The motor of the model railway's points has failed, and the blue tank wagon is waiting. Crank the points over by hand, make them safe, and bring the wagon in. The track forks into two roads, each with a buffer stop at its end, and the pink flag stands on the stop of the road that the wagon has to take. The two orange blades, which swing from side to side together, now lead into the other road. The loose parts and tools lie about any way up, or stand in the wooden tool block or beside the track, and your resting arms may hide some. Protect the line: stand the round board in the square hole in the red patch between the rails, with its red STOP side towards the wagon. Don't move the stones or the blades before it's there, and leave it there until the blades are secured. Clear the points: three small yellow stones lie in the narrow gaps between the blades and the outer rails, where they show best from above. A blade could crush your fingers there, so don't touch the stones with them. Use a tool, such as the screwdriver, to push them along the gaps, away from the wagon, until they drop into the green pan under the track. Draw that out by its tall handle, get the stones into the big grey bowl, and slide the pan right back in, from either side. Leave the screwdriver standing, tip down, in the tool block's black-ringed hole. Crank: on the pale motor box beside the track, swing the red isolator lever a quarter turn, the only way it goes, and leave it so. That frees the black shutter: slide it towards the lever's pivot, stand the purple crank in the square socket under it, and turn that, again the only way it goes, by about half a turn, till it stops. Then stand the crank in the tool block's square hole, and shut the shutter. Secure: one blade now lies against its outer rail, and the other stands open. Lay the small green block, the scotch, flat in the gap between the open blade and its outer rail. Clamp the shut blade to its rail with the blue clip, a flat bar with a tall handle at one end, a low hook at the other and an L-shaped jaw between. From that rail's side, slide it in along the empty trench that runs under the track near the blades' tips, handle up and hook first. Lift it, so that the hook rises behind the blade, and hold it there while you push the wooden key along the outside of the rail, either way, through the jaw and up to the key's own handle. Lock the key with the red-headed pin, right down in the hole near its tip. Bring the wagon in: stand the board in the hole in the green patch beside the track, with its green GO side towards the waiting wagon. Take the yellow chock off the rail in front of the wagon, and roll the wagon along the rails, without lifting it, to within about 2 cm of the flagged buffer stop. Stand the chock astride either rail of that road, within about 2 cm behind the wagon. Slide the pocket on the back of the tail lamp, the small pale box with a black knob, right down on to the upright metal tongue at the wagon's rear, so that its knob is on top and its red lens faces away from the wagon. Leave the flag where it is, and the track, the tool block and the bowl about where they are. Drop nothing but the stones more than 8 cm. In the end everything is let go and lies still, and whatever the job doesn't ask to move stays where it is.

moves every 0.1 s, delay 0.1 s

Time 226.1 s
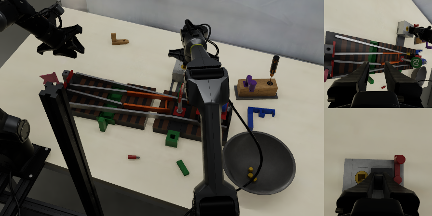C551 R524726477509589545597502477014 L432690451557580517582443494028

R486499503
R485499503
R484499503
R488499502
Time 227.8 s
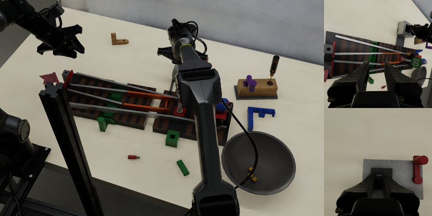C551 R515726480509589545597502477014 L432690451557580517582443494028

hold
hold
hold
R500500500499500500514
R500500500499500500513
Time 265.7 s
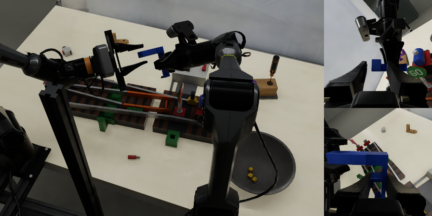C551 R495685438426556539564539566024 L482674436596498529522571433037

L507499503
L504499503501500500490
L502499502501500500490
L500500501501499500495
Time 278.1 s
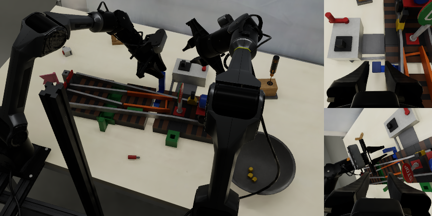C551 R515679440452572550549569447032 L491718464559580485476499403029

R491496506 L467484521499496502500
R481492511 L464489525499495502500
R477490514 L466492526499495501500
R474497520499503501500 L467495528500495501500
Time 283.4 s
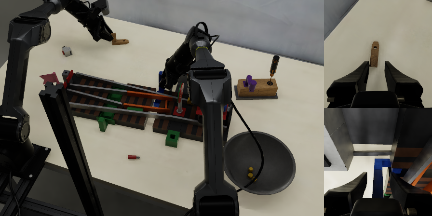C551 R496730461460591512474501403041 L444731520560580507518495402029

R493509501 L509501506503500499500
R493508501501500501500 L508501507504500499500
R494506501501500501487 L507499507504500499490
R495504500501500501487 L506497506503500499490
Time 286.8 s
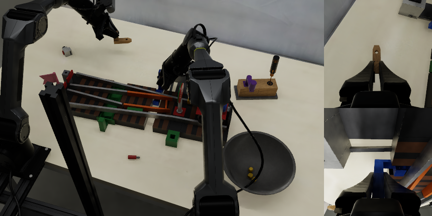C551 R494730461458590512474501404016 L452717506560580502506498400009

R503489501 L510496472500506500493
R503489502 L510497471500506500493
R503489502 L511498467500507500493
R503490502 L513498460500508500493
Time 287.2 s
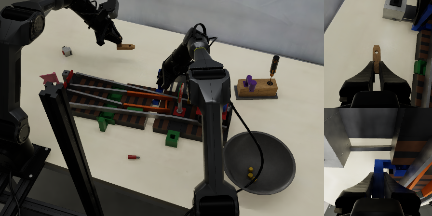C551 R494729461458590512474501403016 L456714494560580497498498400009

R503492502 L510499471500506500493
R503493501 L511500470500506500493
R503494501 L511501467500507500493
R503495501 L514501460499508500493
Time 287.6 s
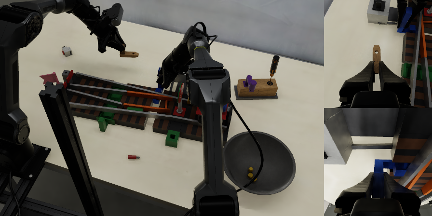C551 R494728462458590512474501403016 L460713485560580494491499400009

R503495501 L510501470499506500493
R502496501 L511502470499506500493
R501497501 L512503468500507500493
R500498500 L513504465500508500493
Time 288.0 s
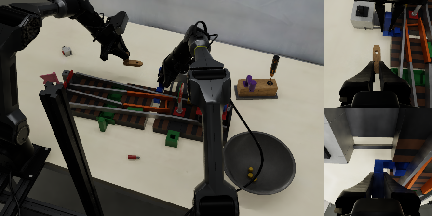C551 R495728462458590513474502403016 L464713474559580489483498401009

R500499500 L511504470500507500493
L511508478499506500493
L510511484499505500493
L509512487499504501493
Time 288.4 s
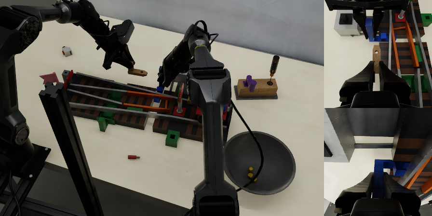C551 R495727462458590513474502403016 L469713465558580484474499403009

L507514489499503501493
L506514491499503501493
L504514492498502501493
L504513492498502501493
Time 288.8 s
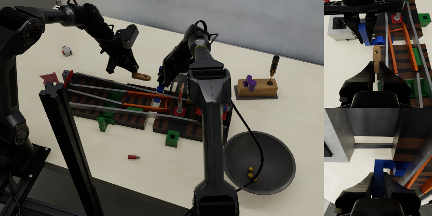C551 R495727462458590513474502403016 L471715462557580482471500404009

L504512492498502501493
L504512492498502501493
L502511493
L500510495
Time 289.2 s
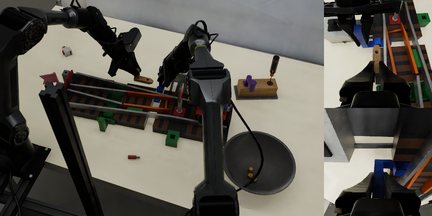C551 R495727462458590513474502403016 L473717461557580481469500405009

L499509497
L499508497
L499507497
L499506498
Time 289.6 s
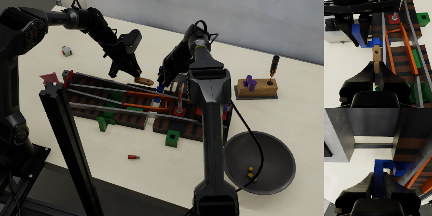C551 R495727462458590513474502403016 L473718460557580480469499405009

L499504499
hold
hold
hold
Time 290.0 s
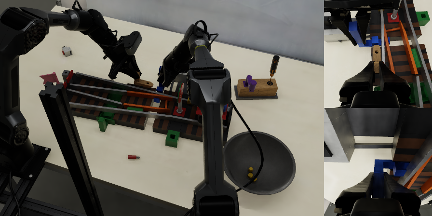C551 R495727462458590513474502403016 L473719460556580479469498405009

hold
L502502498
L505503496
L505507496
L503509498
L501509500
L500509500
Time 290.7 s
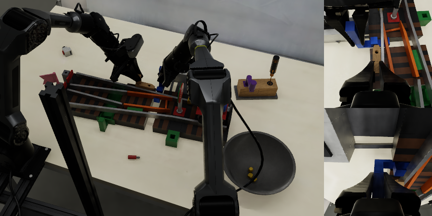C551 R495727462458590513474502403016 L474722459556580479469498405009

L500508500
L500508500
L500506501
L500503501
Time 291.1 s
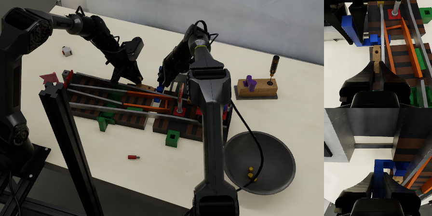C551 R495727462458590513474502403016 L474724459556580479469498405009

hold
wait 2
L505500498
L509500497
L512499495
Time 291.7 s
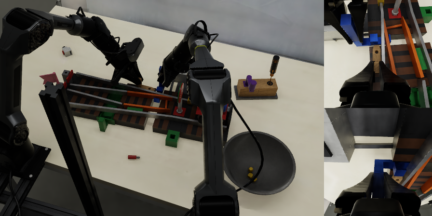C551 R495727462458590513474502403016 L474725459556580479468498405009

L514499495
L515499495
L516499495
L516499495
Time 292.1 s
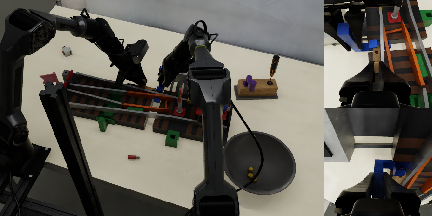C551 R495727462458590513474502403016 L478725457556580480468498405009

L516499495
L515499496
L513499496
L512499497
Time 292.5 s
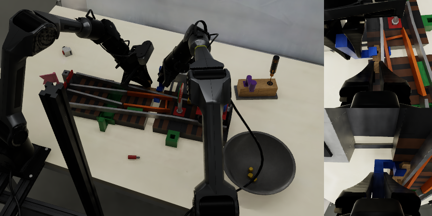C551 R495727462458590513474502403016 L483725455556580480468498405009

L511499497
L511499497
L511499497
L509499498
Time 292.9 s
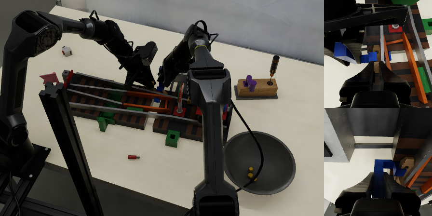C551 R495727462458590513474502403016 L485725455556580480468498405009

L506499499
L504499500
L503499500
L503499500
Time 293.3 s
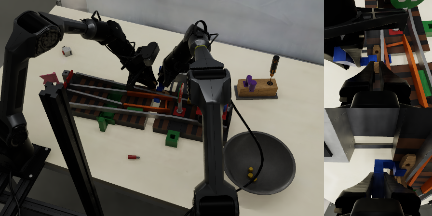C551 R495727462458590513474502403016 L486725454556580480469498405009

L502499500
hold
hold
hold
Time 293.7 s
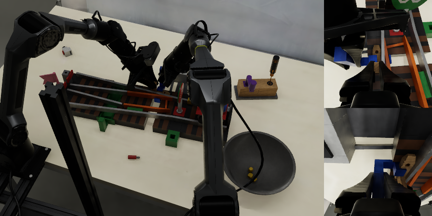C551 R495727462459590513474502403016 L487725454556580480469498405009

R499500500500500501514 L500499499500501500514
R499500500500500501513 L500499500500501500511
R499500500500500500509 L500500500500501500506
hold
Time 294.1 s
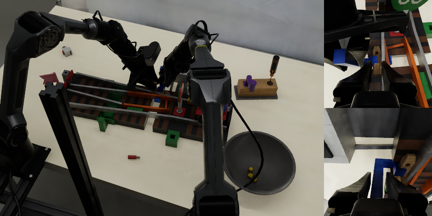C551 R495727462459590513474502403027 L487724454556580480468498405019

L498501499
L498500499
R501494499500500500506 L494493502
R504489498501500500506 L491487504500499500500
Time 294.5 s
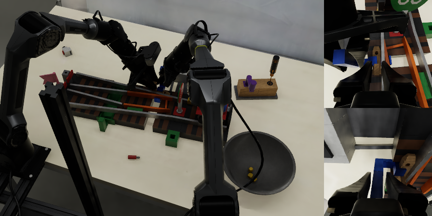C551 R495727462459590513474502403029 L487725454556580479468498405018

R505485498501500500508 L489481504
R507485498500501500506 L489478506
R508477497502500500500 L486477509
R508467498506499499500 L484478512501498499500
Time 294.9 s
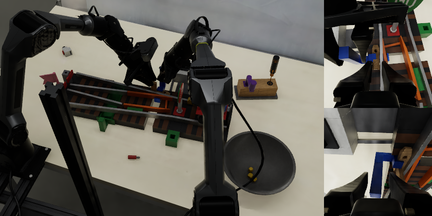C551 R495722462458590514475504403038 L484720455556580478468497405018

R507468499507499499500 L486481512
R507467494508495497500 L484482518501497499507
R509467489510491496500 L481482524501496498507
R509471488509490495500 L481484524501495498500
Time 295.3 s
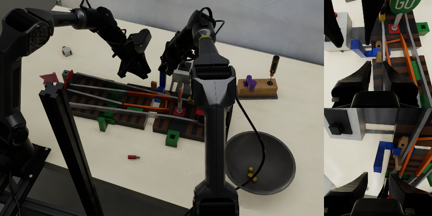C551 R496708460458588521478513403038 L479714460557580480470497405025

R509481486509488494500 L479485529501494498506
R508492484508485494500 L477487532501495498505
R507500486506486495500 L480488529501496499500
R505509485505483495500 L486494518501497499500
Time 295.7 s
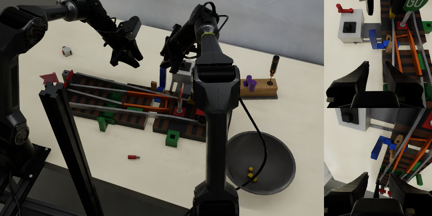C551 R497701455458588523494523403038 L472710470560578484476499403030

R502516482505480495500 L493499508
R496517478505477495500 L498500501
R491514477506476495500
R485510475507476495500
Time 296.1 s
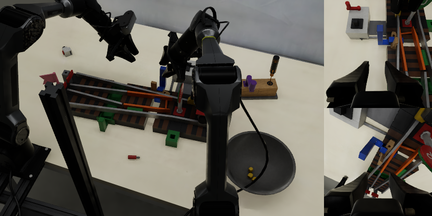C551 R497705449457589518515526405038 L470709472560578485478499402030

R481508474507475494500
R479507473507476494500
R480508473507476494500
R481509471507476493500
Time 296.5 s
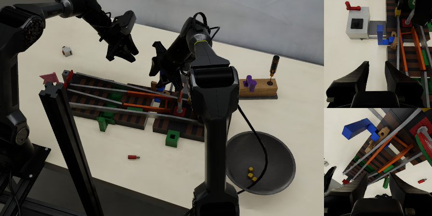C551 R489707438457590510544531415038 L470709472560578485478499403030

R482510470507475493500
R483510468507475493500
R483509467506475493500
R484509466506475493500
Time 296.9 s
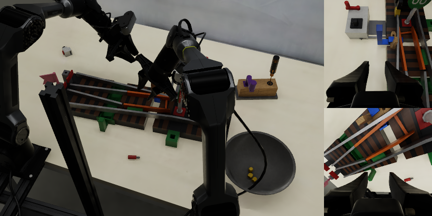C551 R483708428459591504564532430038 L470710472560578485478499403030

R485509466506476493500
R487510467507475494500
R489510468507475494500
R490510470506475494500
